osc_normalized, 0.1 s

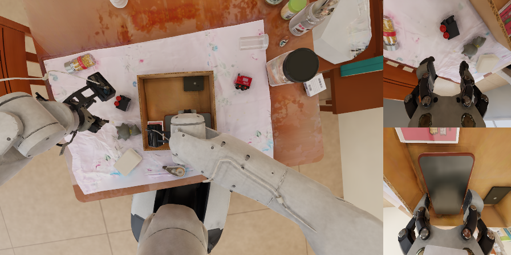R 366 42 44, -1 4 -100, 97 25 0, 83. L 356 323 113, 2 -2 -100, -60 -80 0, 56. Camera 444 44 706, -13 -2 -99, 18 -98 0

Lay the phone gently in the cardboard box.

[0.001, -0.004, -0.011, 0.000, 0.000, 0.000, 0.30, 0.000, 0.000, 0.000, 0.000, 0.000, 0.000, 0.07]
